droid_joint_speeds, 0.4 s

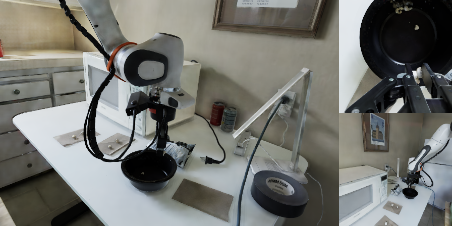R joints -15 13 0 -136 0 150 29, 490 -127 109, -1 0 -100, 70 71 0, 20. Camera 60 -517 471, 71 60 -37, 67 -74 8

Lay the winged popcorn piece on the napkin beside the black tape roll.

[-0.13, 0.11, -0.03, 0.13, 0.01, -0.01, -0.24, 0.78]
